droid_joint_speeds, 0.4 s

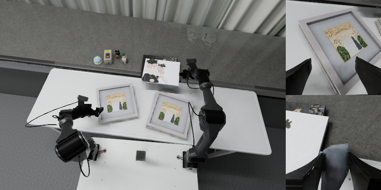R joints 4 110 -93 3 37 -7, 516 -266 170, 64 5 -77, 11 -99 2, 39. L joints 41 74 -25 -59 51 88, 244 304 109, 59 -37 -72, -29 -93 25, 85. Camera -110 6 1001, 46 1 -89, 7 -100 2

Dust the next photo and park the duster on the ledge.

[-0.12, 0.49, -0.69, -0.04, 0.15, 0.12, 1.00, 0.00, 0.00, 0.00, 0.00, 0.00, 0.00, 0.15]
